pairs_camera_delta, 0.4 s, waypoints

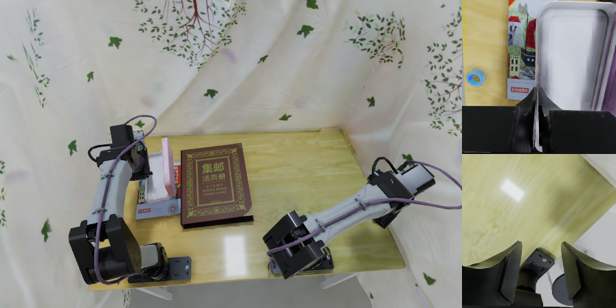R 403 172 753, 36 25 90, 66 61 -43, 52. L -297 74 882, -7 11 99, 98 -18 9, 2. Camera 908, -3 -56 -83

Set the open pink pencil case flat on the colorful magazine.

R: position x=+0 y=+0 z=+0 grip=+1 | L: position x=-26 y=+25 z=+70 rotation rx=+4.0 ry=+3.5 rz=+3.6 grip=-2
